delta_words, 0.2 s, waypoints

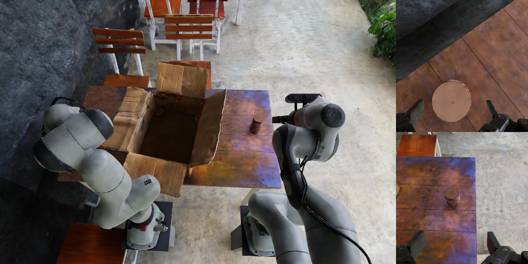R 383 843 527, 3 87 50, 100 -3 -2, 87. L -655 1133 610, -22 96 19, 63 -1 78, 86. Camera 1242, 0 87 49, 100 0 0

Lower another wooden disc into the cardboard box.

L left 6 down 10 near 1 ccw 1 open 1
